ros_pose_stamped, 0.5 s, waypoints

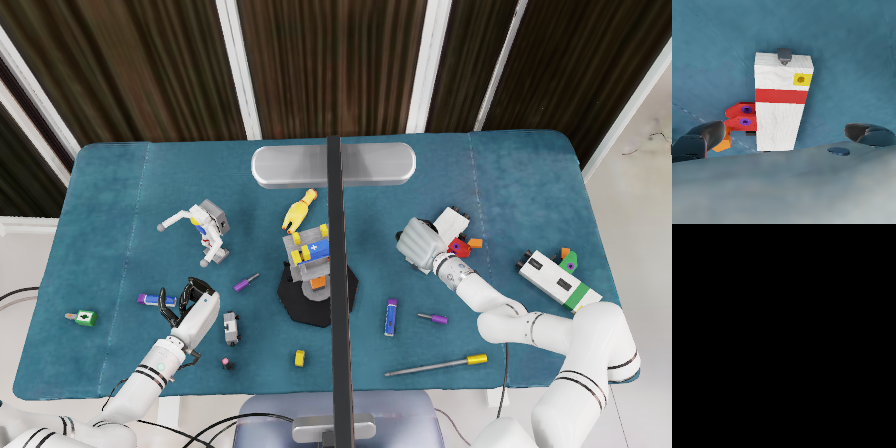R 519 -231 116, 33 -23 -92, 62 78 3, 94, tips -14 74 141, -24 154 149, -24 69 86, -40 74 74, -55 78 62. L 391 288 257, 81 54 -24, 48 -84 -25, 48, tips -11 89 128, 3 130 151, 10 72 83, 28 75 80, 45 79 71. Camera -43 0 1238, 49 -2 -87, -6 -100 -1
right_pose: {position: {x: 0.5190, y: -0.2311, z: 0.1160}, orientation: {x: 0.324, y: 0.924, z: -0.053, w: 0.197}}
right_gripper: {position: 0.0945}
right_thumb: {thumb_x: -0.0145, thumb_y: 0.0738, thumb_z: 0.1412}
right_index: {index_x: -0.0238, index_y: 0.1542, index_z: 0.1487}
right_middle: {middle_x: -0.0239, middle_y: 0.0688, middle_z: 0.0859}
right_ring: {ring_x: -0.0395, ring_y: 0.0744, ring_z: 0.0735}
right_little: {little_x: -0.0554, little_y: 0.0776, little_z: 0.0621}
left_pose: {position: {x: 0.3914, y: 0.2884, z: 0.2566}, orientation: {x: -0.776, y: -0.128, z: -0.563, w: 0.253}}
left_gripper: {position: 0.0476}
left_thumb: {thumb_x: -0.0115, thumb_y: 0.0887, thumb_z: 0.1283}
left_index: {index_x: 0.0026, index_y: 0.1304, index_z: 0.1515}
left_middle: {middle_x: 0.0102, middle_y: 0.0724, middle_z: 0.0833}
left_ring: {ring_x: 0.0284, ring_y: 0.0753, ring_z: 0.0798}
left_little: {little_x: 0.0450, little_y: 0.0793, little_z: 0.0707}

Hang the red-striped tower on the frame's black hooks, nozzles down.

right_pose: {position: {x: 0.5674, y: -0.2734, z: 0.0236}, orientation: {x: 0.361, y: 0.896, z: -0.099, w: 0.238}}
right_gripper: {position: 0.0920}
left_gripper: {position: 0.0545}
left_index: {index_x: 0.0026, index_y: 0.1303, index_z: 0.1515}
